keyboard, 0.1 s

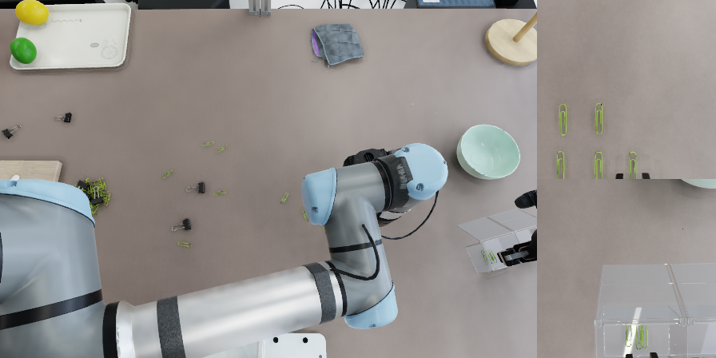R 498 719 93, 0 100 0, 97 0 26, 18. L 206 748 170, 0 100 0, 97 0 25, 18. Camera 785, 1 94 34, 100 -1 0

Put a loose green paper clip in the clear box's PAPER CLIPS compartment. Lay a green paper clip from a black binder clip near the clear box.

R> a22 r6 w5 e2 x1 L> a25 r7 w6 e3 x1
